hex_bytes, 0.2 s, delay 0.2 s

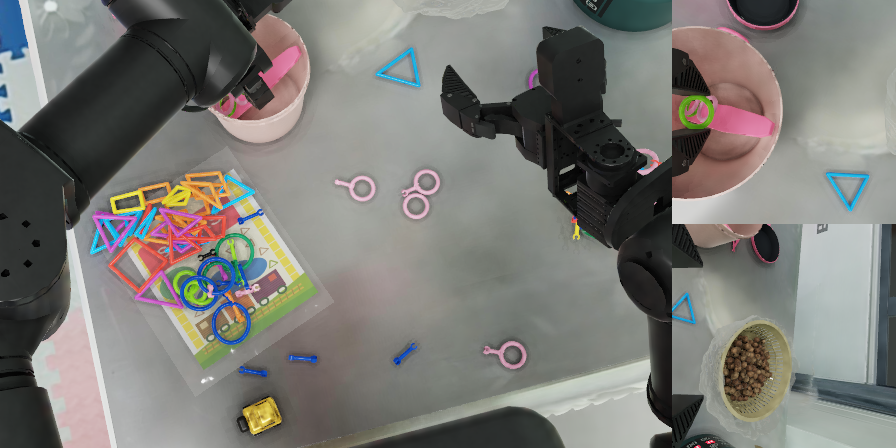R 167 884 384, -32 58 75, 92 1 39, 108. L -112 1010 398, 1 99 17, 66 12 -74, 32. Camera 1110, 0 98 21, 100 0 0

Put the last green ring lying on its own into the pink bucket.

8008008008008008000007F98268577EF8067F5FFF
